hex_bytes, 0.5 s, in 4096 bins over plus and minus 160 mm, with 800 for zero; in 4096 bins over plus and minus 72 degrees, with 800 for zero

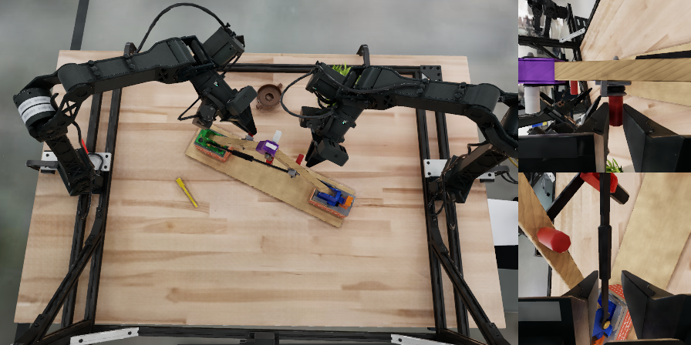R 121 775 209, -48 65 -59, 1 68 74, 21. L -19 727 269, 64 49 -59, -44 86 24, 12. Camera 913, 0 97 23, 100 0 0

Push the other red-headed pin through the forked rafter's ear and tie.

7FB805799800800800C018008008007FE8017FBFFF
